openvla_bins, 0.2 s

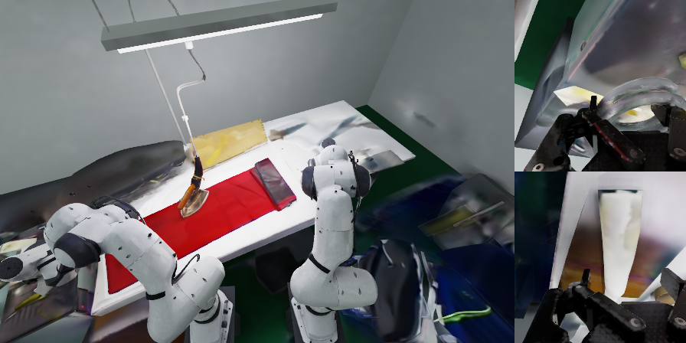R 470 -21 1318, 34 34 88, -66 -58 48, 88. L -967 448 961, -43 38 82, -45 70 -55, 70. Camera 1089, -3 -62 -78

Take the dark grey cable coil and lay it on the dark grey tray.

128 128 128 128 128 127 254 128 127 128 128 128 129 89
